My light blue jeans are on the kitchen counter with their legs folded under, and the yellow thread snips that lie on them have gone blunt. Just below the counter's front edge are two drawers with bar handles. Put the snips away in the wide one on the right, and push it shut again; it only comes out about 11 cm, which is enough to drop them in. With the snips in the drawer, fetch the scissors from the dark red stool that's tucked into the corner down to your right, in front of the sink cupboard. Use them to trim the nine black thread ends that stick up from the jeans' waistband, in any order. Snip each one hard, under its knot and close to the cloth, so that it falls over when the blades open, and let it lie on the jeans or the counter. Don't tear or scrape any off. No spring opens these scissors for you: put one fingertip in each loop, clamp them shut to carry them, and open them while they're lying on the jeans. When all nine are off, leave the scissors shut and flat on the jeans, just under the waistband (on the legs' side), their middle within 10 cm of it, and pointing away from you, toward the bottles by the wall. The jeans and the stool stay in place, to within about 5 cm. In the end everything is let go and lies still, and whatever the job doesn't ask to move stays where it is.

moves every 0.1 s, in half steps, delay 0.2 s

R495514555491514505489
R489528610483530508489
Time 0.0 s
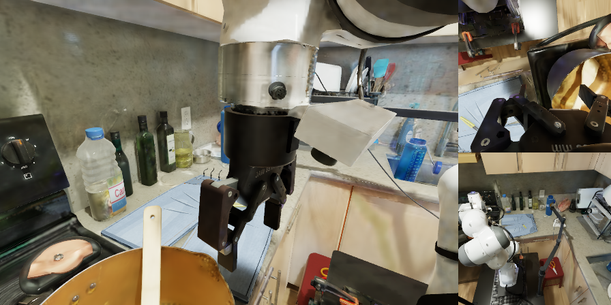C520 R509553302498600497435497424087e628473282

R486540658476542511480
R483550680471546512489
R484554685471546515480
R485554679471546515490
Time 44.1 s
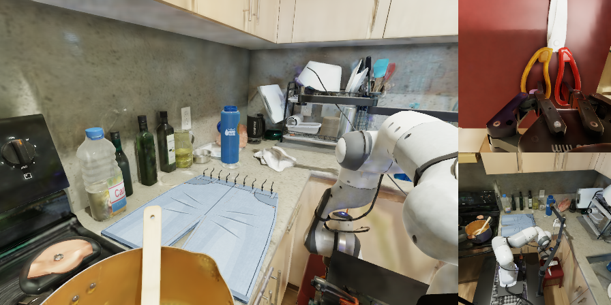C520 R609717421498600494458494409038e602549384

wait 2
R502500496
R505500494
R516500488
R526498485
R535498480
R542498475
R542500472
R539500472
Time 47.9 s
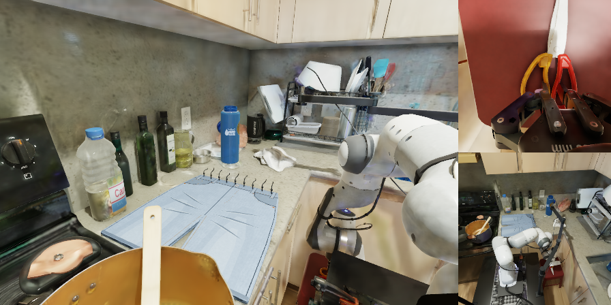C520 R616716430499600500456500410023e604551383

hold
hold
hold
hold
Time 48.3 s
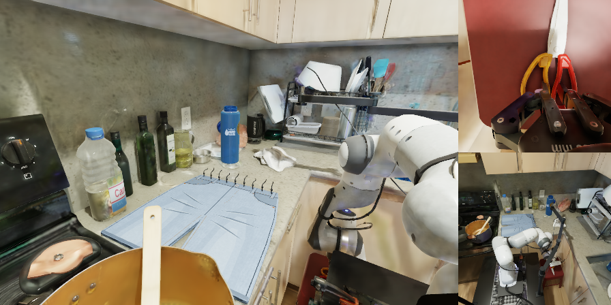C520 R617716430500600500458500409023e604552383

hold
hold
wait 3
R501498502500504500514
R502498503500508500511
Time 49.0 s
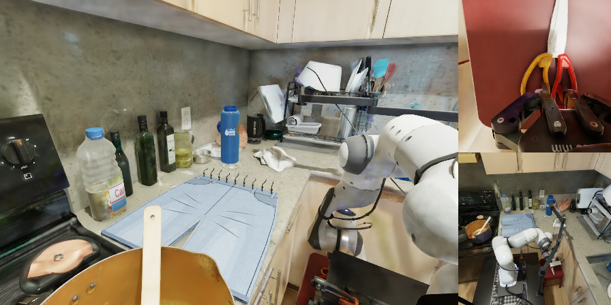C520 R617716430500600500458500409023e604552383

R502498503500508500511
R503498500500508500505
R508500497500506500500
R511500491500506500500
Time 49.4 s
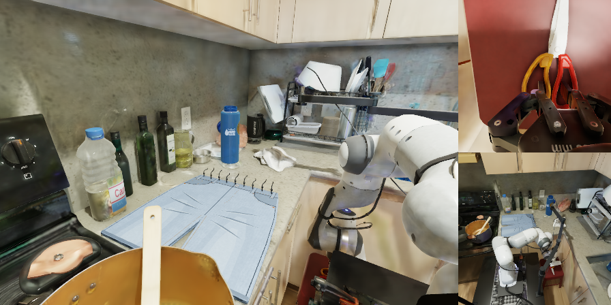C520 R617716431500600500458500409034e604552383

R519500488500506500500
R522500486
R522500483
R521500481
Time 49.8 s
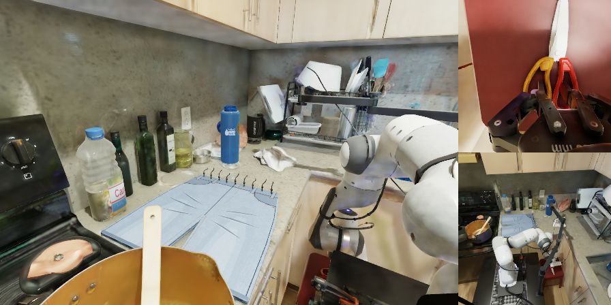C520 R619716430500600500457500410034e605552383

R515502483
R507502487
R501500489500498500466
R498500491502498499466
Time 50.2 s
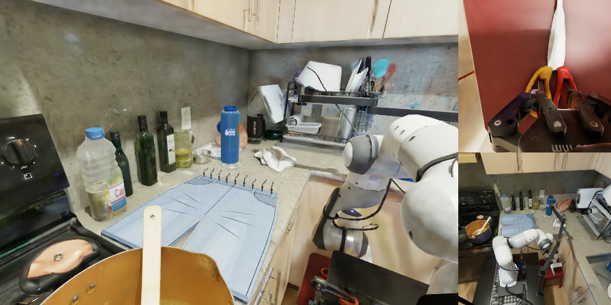C520 R622716429500600500454499411034e607552383

R498500491502498499469
R498500491502498499473
R498500491502498499473
R498500494500498500473
